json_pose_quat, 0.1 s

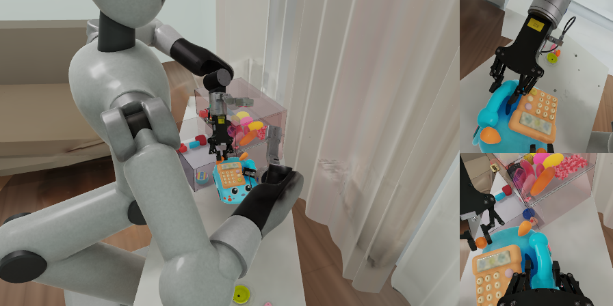R 341 -72 193, 20 79 -58, 88 -41 -25, 32. L 272 20 213, -20 -61 -76, -93 -13 35, 17. Camera -72 -763 902, 34 71 -62, 91 -42 1
{"right": {"position": [0.341, -0.072, 0.193], "rotation": [0.335, -0.778, -0.430, -0.312], "gripper": 0.032}, "left": {"position": [0.272, 0.020, 0.213], "rotation": [0.324, 0.743, -0.574, 0.117], "gripper": 0.017}}

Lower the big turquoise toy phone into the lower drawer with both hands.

{"right": {"position": [0.339, -0.059, 0.200], "rotation": [0.337, -0.775, -0.436, -0.309], "gripper": 0.000}, "left": {"position": [0.267, 0.031, 0.220], "rotation": [0.323, 0.749, -0.567, 0.115], "gripper": 0.000}}
